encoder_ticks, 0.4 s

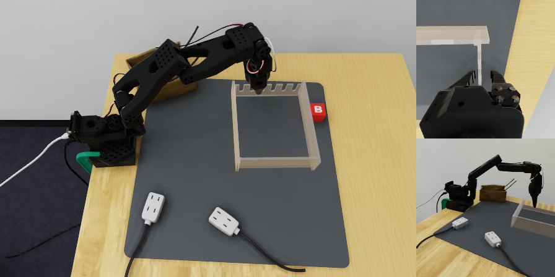R joints -20 54 -53 78 71, 285 107 35, 18 6 -98, 4 100 7, 19. Camera 151 -293 578, 3 45 -89, 100 -7 0
1825,2658,1441,2941,2850,19

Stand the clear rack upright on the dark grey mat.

1820,2681,1396,2970,2848,0
